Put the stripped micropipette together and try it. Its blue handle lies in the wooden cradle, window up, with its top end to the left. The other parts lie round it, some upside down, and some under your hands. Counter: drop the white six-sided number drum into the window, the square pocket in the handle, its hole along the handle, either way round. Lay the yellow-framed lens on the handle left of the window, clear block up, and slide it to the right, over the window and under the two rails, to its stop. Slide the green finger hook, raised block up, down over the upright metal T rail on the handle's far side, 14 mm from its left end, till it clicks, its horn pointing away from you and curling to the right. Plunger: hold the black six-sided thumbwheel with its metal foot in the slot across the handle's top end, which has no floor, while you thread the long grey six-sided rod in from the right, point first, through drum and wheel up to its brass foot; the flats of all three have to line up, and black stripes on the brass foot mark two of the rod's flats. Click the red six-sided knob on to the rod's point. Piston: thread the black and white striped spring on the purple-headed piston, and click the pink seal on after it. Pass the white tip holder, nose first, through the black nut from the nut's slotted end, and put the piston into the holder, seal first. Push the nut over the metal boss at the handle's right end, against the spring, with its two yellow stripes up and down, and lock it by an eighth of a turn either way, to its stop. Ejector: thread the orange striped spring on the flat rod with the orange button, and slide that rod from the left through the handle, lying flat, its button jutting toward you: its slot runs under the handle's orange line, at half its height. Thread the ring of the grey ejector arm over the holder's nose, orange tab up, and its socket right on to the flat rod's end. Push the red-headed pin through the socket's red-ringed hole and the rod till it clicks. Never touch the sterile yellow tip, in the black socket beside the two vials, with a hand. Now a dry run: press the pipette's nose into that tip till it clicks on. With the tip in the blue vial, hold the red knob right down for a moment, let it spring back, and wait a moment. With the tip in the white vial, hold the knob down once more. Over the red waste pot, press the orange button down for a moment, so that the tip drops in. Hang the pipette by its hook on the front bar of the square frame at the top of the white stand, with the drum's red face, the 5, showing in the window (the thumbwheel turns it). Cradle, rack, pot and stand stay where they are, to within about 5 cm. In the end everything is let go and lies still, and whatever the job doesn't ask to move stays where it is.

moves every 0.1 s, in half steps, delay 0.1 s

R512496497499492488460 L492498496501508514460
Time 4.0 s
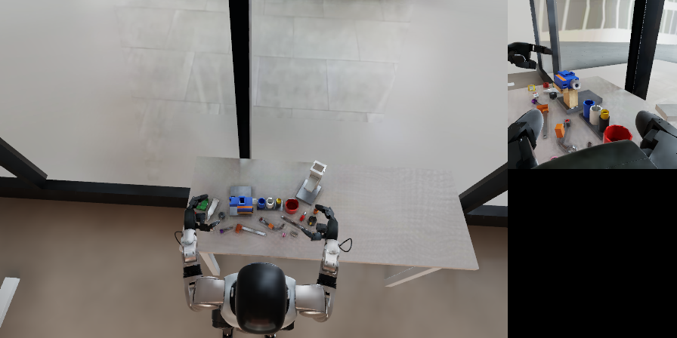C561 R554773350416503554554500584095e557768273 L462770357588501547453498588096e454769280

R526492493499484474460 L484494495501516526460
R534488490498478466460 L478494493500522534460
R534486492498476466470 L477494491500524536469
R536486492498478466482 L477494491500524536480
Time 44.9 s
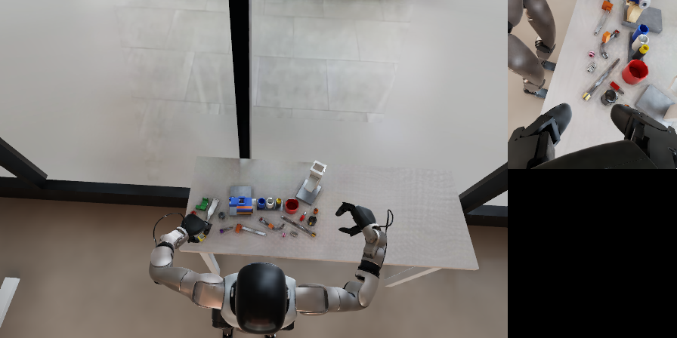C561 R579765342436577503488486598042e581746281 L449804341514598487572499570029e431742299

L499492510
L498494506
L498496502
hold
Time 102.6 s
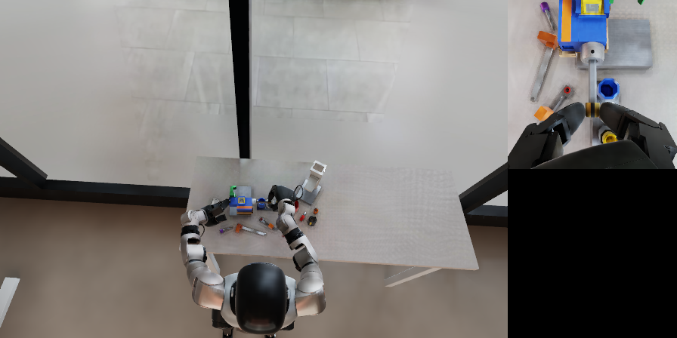C561 R517787370450587501501500600015e545756309 L474787371587490548487590542028e451754311

R486500501
R490500501
R490498501
R490498501
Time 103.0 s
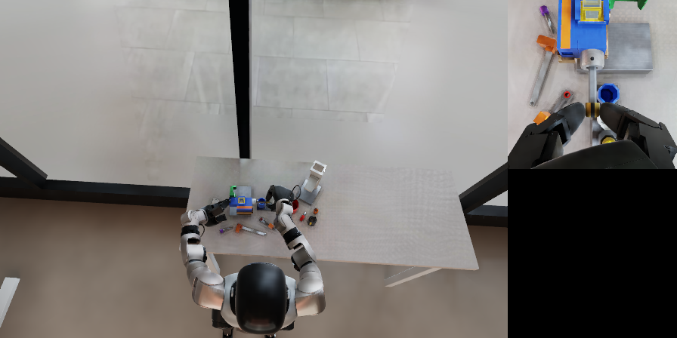C561 R516787371451587501501500600015e544756310 L474787371587490548487590542028e451754311

R486498499
R486500499
R486500501
R490498501
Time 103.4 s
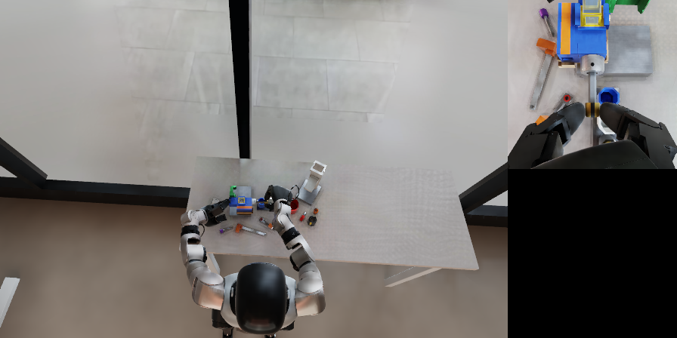C561 R514787370450587501501500600015e543756310 L474787371587490548487590542028e451754311

R494498500
hold
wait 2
R492500498
R486500499
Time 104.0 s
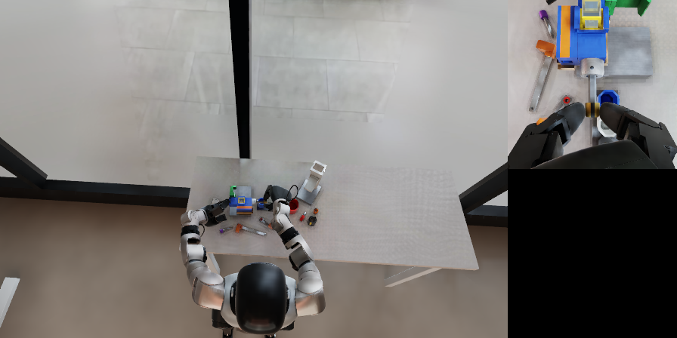C561 R513787370451587501501500600015e542756310 L474787371587490548487590542028e451754311

R480500499
R478500501
R486500501
R484500499
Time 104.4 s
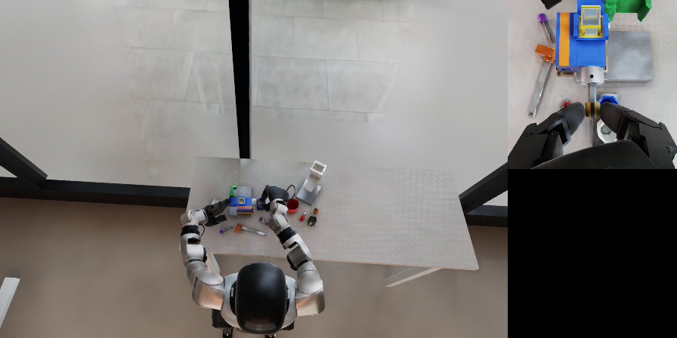C561 R511787371451587501502500600015e540755311 L474787371587490548486590542028e451754311

R480498499
R482500499
R486500499 L500500500500500500515
R484500499 L500500500500500500515
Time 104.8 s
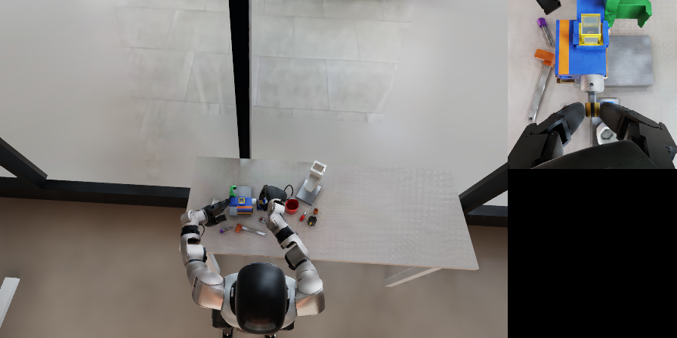C561 R509787371451587501502499600015e538755311 L474787371587490548487590542029e451754311

R484500499 L500500500500500500510
R486500499 L500500500500500500507
R492500498 L500500500500500500506
R494500498 L500500500500500500505
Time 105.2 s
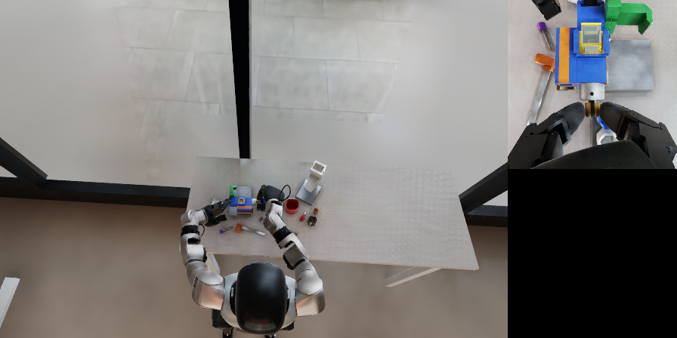C561 R507787371451587501501499600015e537754311 L474787371587490548487590542032e451754311

R496500500 L500500500500500500505
L500500500500500500505
L500500500500500500505
L500500500500500500505
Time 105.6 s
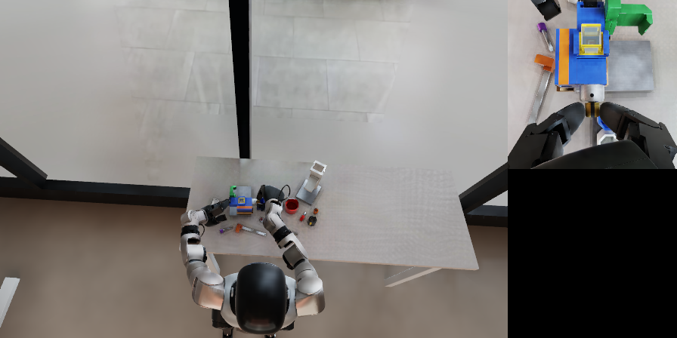C561 R506787371451587501501500600015e537754311 L474787371587490548487590542032e451754311

L500500500500500500505
L500500500500500500505
L500500500500500500505
L500500500500500500505
L494502496500500500505
L488502493500500500505
L477504487500500500505
L467506484
L463504484503500516505
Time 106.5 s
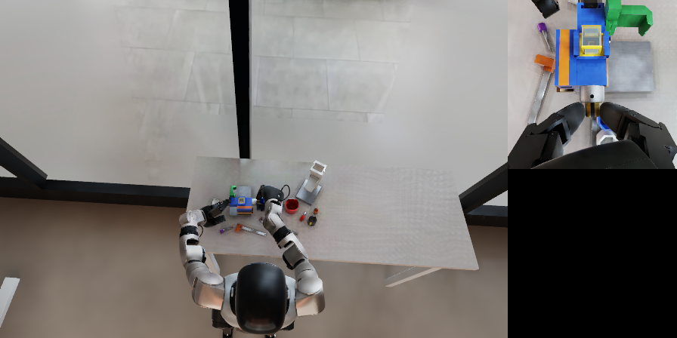C561 R506787371451587501501499600015e537754311 L471786370587489548488589543033e449754309

L465502484508502532505
L465502486510502541505
L464498492514502543500
L464502494514502543500
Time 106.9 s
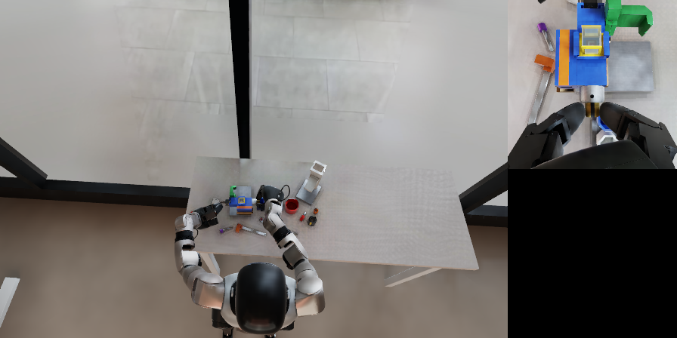C561 R506787371451587501501499600015e537754311 L466787367589504546471583548033e446756305

L460506494513502545500
L460508494513502545500
L460510494513502545500
L460512494513502547500
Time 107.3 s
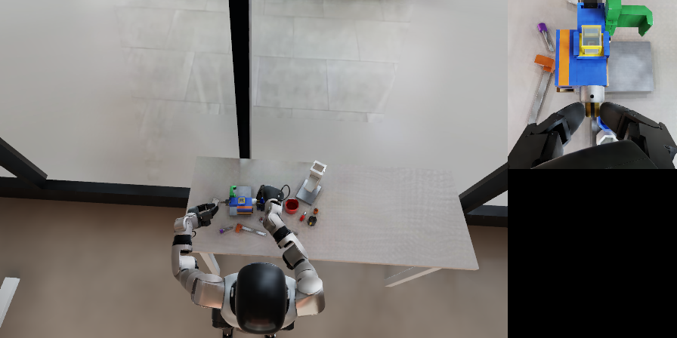C561 R506787371451587501501499600015e537754311 L461787366587520545456571554033e443756302

L458512496513502547500
L458512496513502547500
L456512496513500547500
L456514494513500547500
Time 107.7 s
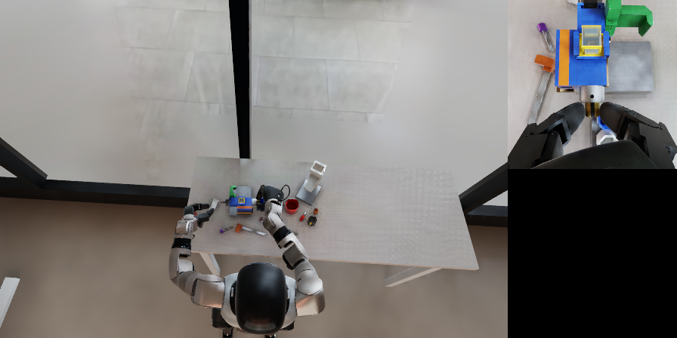C561 R506787371451587501501499600015e537754311 L456789365581538545441554560033e441756299

L456512494515502547500
L456512496515502547500
L456512496515502547500
L456512496513500547500
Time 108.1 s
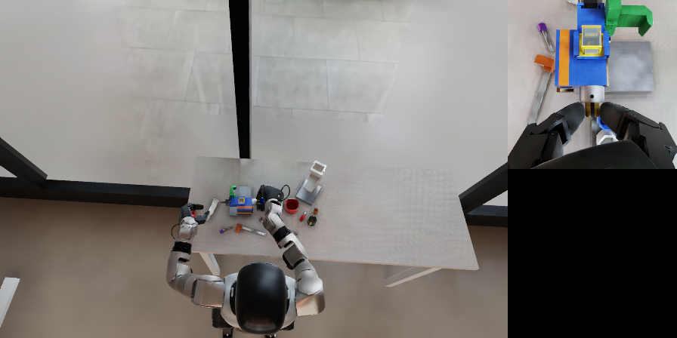C561 R506787371451587501501499600015e537754311 L451792364570554547432532565033e440757296

L454512497515500549500
L456512496515502549500
L456514496515502549500
L456516496513502549500
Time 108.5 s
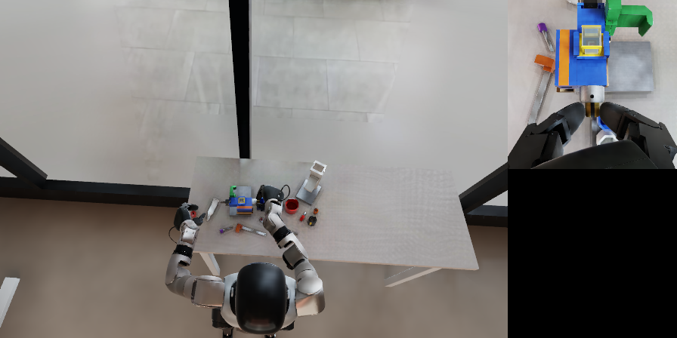C561 R506787371451587501501499600015e537754311 L446794364556566551428509568033e440757294

L454518497513500549500
L466514496508500534500
L470516496508500532500
L472516496508500532500
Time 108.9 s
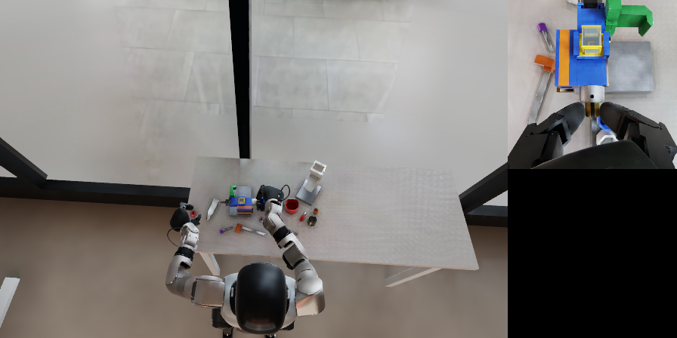C561 R506787371451587501501499600015e537754311 L441797364540573555429486569033e440758293

L472518496508500532500
L478512495503500522500
L482512497503500522500
L486512499505500524500
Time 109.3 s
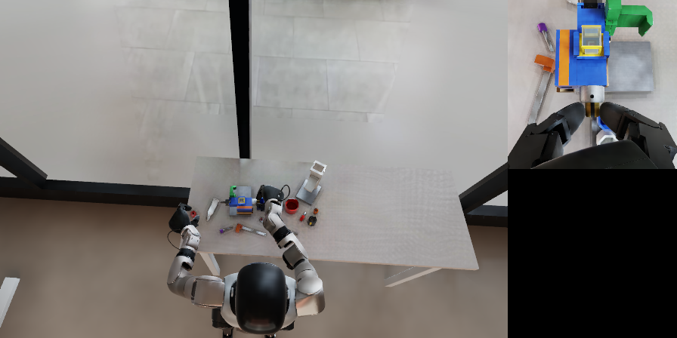C561 R506787371451587501501499600015e537754311 L439800364531576557432476569033e442759294

L484516501505500526500
L484516501506500528500
L484512499503500520500
L488506495503500514500
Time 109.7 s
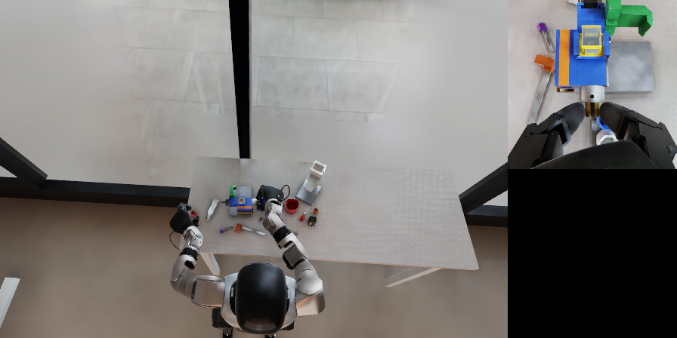C561 R506787371451587501501499600015e537754311 L439802365524577560435466569033e443760295

L488502495500500508500
L490502495500500506500
L492504494
L490504495
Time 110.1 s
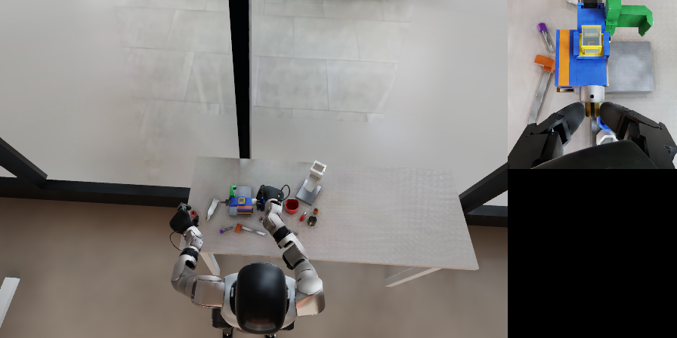C561 R506787371451587501501499600015e537754311 L438802365522576561437464568033e444761295

L492504494
L494502496
L496500498
hold
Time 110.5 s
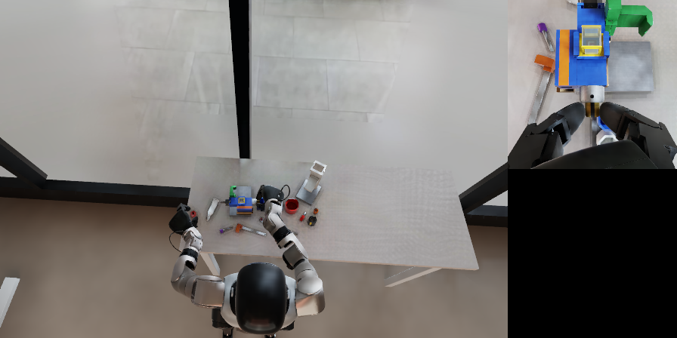C561 R506787371451587501501499600015e537754311 L438803364521577560437463569033e444761295

hold
L498502500494490492507
L498504500489482483507
L500504502485476475506
L504504504484478471506
